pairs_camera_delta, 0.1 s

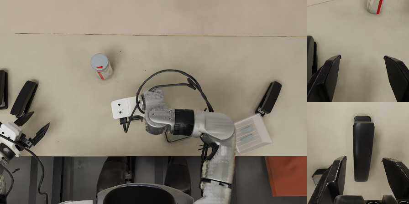R -24 26 788, -12 19 97, -16 -97 16, 45. L -328 53 779, 51 -66 56, 82 57 -8, 51. Camera 855, 3 -16 -99

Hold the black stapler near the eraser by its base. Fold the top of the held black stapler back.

R: position x=-4 y=-1 z=-7 rotation rx=-1.6 ry=-7.8 rz=+0.8 grip=+1 | L: position x=+42 y=+1 z=+3 rotation rx=-0.3 ry=+1.0 rz=+8.9 grip=+1
